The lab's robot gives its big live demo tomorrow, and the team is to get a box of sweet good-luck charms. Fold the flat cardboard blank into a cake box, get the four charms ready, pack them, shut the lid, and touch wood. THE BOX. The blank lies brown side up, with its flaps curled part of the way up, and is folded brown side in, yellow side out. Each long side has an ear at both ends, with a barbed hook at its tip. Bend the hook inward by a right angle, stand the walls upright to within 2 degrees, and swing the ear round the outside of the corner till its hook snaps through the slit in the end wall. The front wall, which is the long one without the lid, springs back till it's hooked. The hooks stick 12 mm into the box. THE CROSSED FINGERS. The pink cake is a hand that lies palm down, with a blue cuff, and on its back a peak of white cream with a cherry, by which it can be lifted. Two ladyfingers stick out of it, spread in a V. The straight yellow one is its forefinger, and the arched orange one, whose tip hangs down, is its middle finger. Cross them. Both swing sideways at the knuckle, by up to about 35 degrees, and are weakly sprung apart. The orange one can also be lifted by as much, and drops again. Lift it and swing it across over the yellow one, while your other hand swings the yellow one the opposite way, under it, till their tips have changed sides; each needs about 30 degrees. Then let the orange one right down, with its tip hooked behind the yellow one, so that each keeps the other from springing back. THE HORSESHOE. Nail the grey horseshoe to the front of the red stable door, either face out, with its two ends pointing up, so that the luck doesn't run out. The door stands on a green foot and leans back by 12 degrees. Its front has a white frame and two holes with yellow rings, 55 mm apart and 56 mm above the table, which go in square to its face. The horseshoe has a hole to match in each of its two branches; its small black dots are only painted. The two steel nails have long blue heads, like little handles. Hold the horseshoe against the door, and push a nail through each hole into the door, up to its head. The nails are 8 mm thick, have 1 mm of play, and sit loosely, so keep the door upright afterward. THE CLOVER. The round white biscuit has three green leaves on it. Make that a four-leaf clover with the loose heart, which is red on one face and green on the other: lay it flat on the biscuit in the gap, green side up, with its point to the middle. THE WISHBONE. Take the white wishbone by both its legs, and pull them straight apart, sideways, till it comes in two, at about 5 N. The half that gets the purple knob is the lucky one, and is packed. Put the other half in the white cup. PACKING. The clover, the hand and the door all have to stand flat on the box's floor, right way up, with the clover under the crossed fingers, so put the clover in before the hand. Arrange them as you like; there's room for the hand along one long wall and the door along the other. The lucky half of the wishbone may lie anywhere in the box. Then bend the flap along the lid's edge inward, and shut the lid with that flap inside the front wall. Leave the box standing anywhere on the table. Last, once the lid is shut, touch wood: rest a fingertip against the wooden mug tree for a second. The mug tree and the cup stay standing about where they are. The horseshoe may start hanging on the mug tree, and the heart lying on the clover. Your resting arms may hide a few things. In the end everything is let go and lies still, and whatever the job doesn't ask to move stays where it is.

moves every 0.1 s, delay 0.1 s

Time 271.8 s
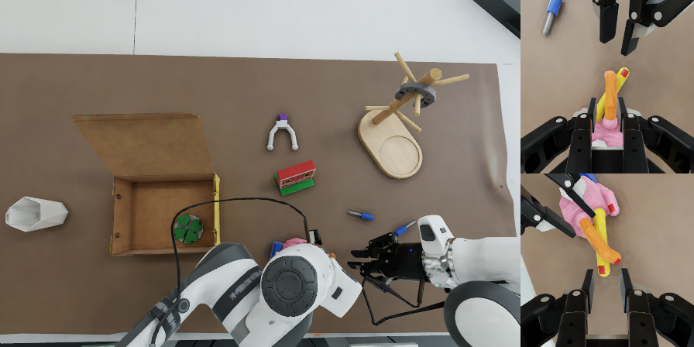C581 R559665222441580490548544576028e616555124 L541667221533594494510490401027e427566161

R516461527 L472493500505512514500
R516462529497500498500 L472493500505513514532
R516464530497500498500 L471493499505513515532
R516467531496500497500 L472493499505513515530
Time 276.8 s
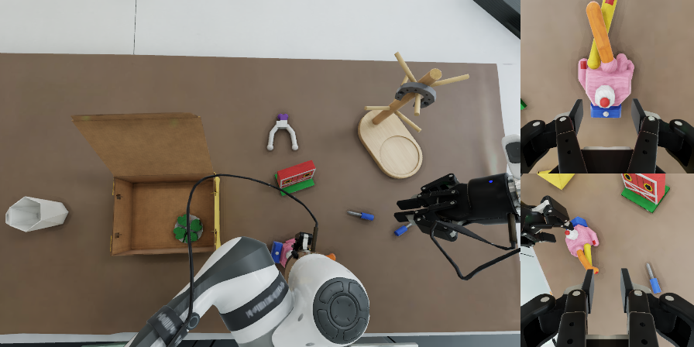C581 R570630249442581489549546574028e609554139 L524668221499600500481500402059e427565160

L505515503
L506515504
L507516505
L508516505
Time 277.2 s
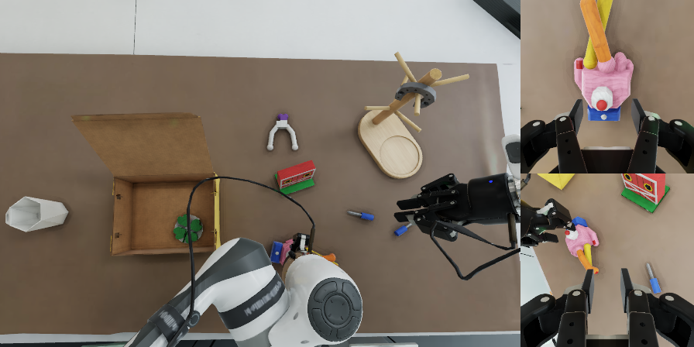C581 R570630249442581489549546574028e609554139 L523671220499600500480500402059e427566160

L508517505
L508514505
L508511505
L508509505
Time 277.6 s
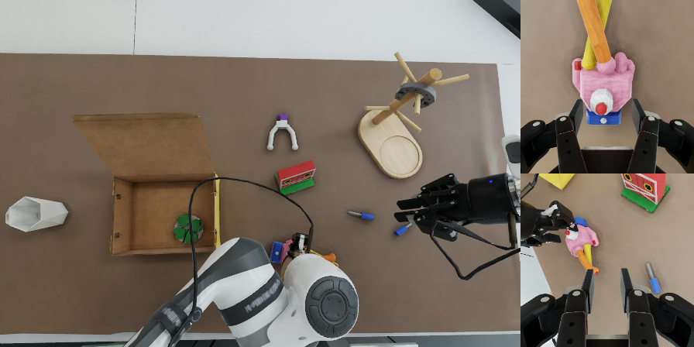C581 R570630249442581489549546574028e609554139 L523673220499600500480500402059e428566160

L509507505
L508507504
L507505504
L507504504
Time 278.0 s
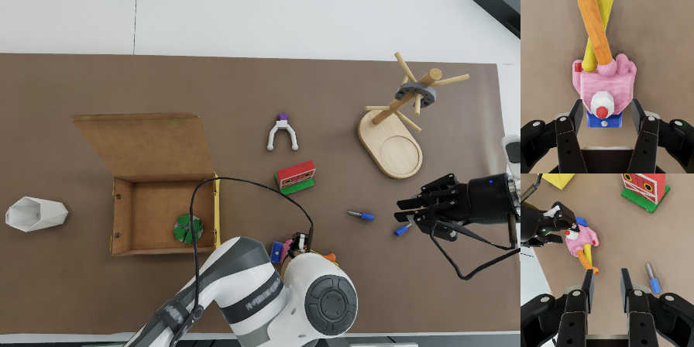C581 R570630249442581489549546574028e609554139 L523674220499600500480500402059e428566160

L507504504
L507504504
L507504504
L506504504
L506502503
L504501503
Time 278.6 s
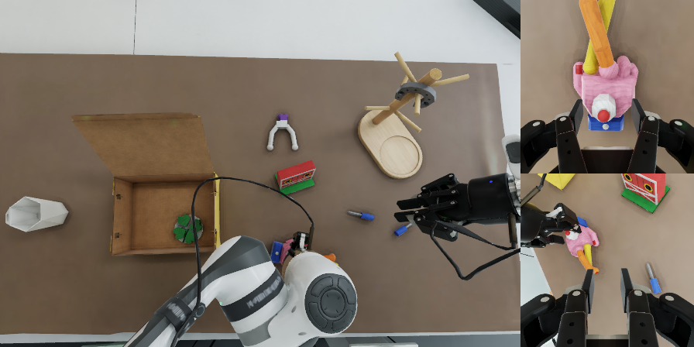C581 R570630249442581489549546574028e609554139 L524675221500600500480500402059e429567161

L503499502
L503499501
L502498501
L502499501
L502499501
L502499501
L502499501
L502499501
L502499501
L502499501
